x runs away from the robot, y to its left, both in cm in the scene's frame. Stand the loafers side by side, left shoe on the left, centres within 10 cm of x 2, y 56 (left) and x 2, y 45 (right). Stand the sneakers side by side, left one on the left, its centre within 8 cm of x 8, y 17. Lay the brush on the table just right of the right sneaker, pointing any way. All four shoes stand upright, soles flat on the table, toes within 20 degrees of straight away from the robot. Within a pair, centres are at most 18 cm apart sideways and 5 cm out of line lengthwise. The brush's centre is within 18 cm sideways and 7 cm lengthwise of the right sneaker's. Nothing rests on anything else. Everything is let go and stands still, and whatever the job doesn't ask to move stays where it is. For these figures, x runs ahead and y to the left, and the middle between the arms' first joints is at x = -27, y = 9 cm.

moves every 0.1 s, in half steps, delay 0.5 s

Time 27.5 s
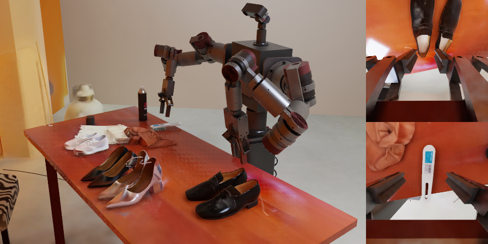C520 R474688795486597481465513593082e482632867 L551654590515595528452482586037e586608553

hold
R500514500500502500480
R498524499500500500480
R499528502500500500487
R499530502
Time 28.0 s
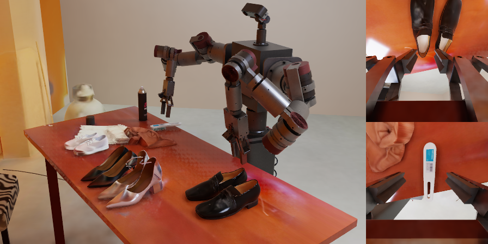C520 R475689796487597482467513593082e482632868 L551654590515595528452482586037e586608553

R501520503
R501518503
R498526499
R499530502
R501528503
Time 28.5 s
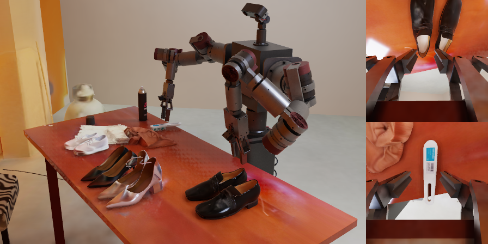C520 R475694795487597481467514593062e484632869 L551654590515595528452482586037e586608553

R502520501e512514502
R500508500501498498460e507512498
R503502499501498498460
R502500501500500500460
R500500500500500500466
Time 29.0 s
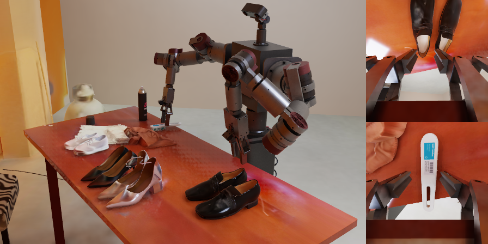C520 R474700795487597481468514594062e487633872 L551654590515595528452482586037e586608553

R497500501500500500466
R500500500500500500466
R501488496
R503476492
R501472492
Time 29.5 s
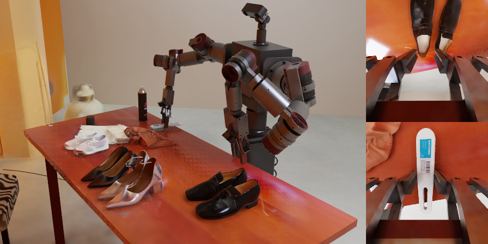C520 R474701796488598482467513593035e488634872 L551654590515595528452482586037e586608553

R501472492
R501476492
R501476492
R501474492
R502472490
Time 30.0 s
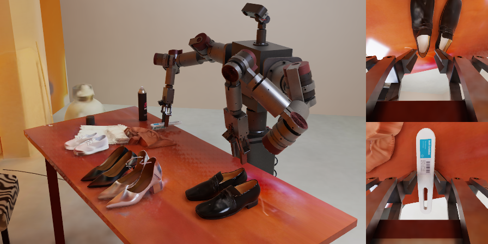C520 R475697795488598482467513594035e485634869 L551654590515595528452482586037e586608553

R502472490
R501476492
R501476492
R502474490
R502472490
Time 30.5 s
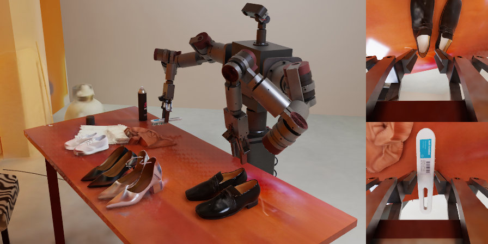C520 R475691794488598482468513594035e482635864 L551654590515595528452482586037e586608553

R502472490
R501476492
R501476492
R503472491
R503470491
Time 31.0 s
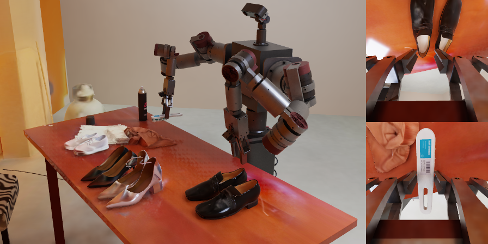C520 R476684792488598482467513594035e476634857 L551654590515595528452482586037e586608553

R502472490
R501476492e483480483
R500488494e489484496
R497496497
hold
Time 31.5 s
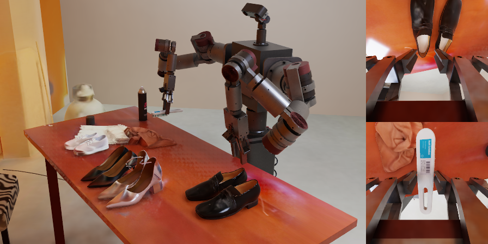C520 R477677790488598482467513594035e472632850 L551654590515595528452482586037e586608553

hold
hold
R498498493498502499490e499502497
R492496469494502500490e498506482
R484496439492500499490e496514458
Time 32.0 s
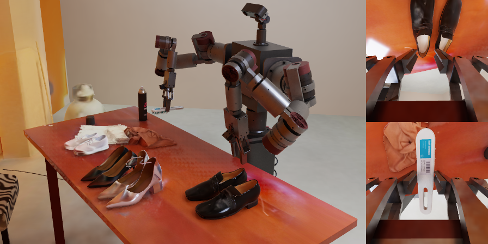C520 R477675788488597481466513593035e470631845 L551654590515595528452482586037e586608553

R479494411488500498490e494520436
R477494389486500497490e496524418
R478498379488500498490e501526404
R482504374491502497490e507524394
R489510374495502496490e515522388
R496518377e526520384
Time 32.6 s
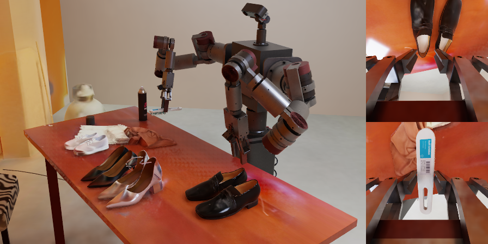C520 R473673774488596475469521593035e469633836 L551654590515595528452482586037e586608553

R506524385504498500490e533516386
R518528400509498499490e539510393
R522530417510496502490e544508403
R525530432512494502490e545506418
R526526448512496502490e541504434
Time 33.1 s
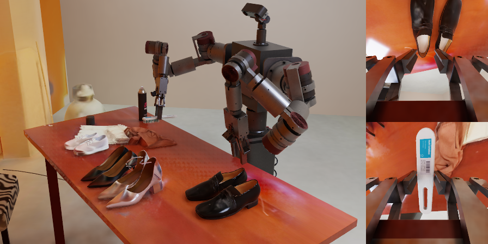C520 R468676743490595471471525592035e473639811 L551654590515595528452482586037e586608553

R519518465508498503490e532502454
R514510480504496501490e520502475
R507506492e508500490
hold
hold
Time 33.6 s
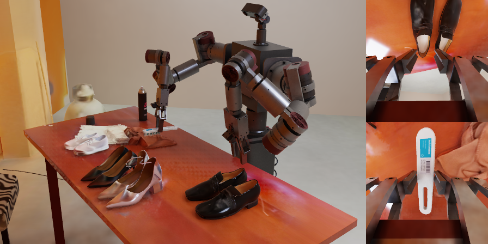C520 R472683726489597479468516593035e481641792 L551654590515595528452482586037e586608553

hold
hold
R500512500
R500524500
R499528502
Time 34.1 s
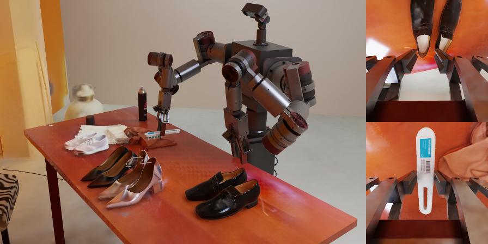C520 R473684723488597480466515593035e485642787 L551654590515595528452482586037e586608553

R499530502
R501524503e518518502
R502524501e519520501
R500528500
R502528501
R501528503
R501524503
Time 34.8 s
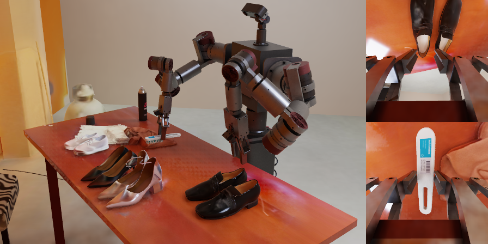C520 R473691724488597481466514593035e487645789 L551654590515595528452482586037e586608553

R499520502
R500520500e517514500
R500516500e518514496
R502512501
R503506499500500500516
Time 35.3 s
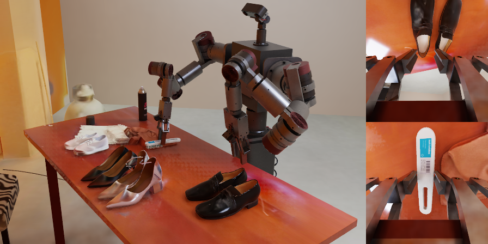C520 R474697723489597480466515593035e489649790 L551654590515595528452482586037e586608553

R500502500500500500516
R500500500500500500514
hold
hold
hold
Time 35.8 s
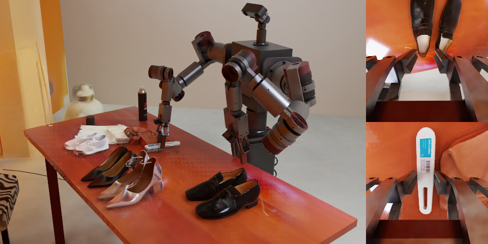C520 R473700724488597481466514593036e492651791 L551654590515595528452482586037e586608553

hold
R500488500
R502476501
R500472500
R498470499
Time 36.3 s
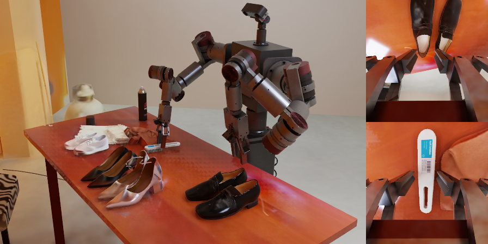C520 R473700723488597481466514593049e492651791 L551654590515595528452482586037e586608553

R499480497
R501480498
R500474500e504492482
R501470498e505490481
R503472497
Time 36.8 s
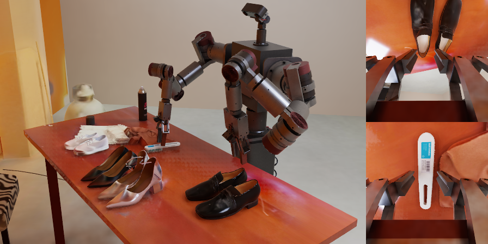C520 R473696724488598482466513593049e491649789 L551654590515595528452482586038e586608553

R501482498
R498492499
hold
hold
hold
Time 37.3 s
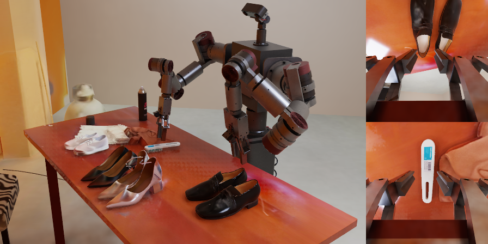C520 R473690724489598481466514593050e491647786 L551654590515595528452482586038e586608553

R496498499e498498499
R485496494497496501500e496496500
R468494488495492502500e492496504
R452494485494490504500e487492506
R438490484492486505500e481490510
R425486485491484507500e481488512
R411484487490484509500e478486513
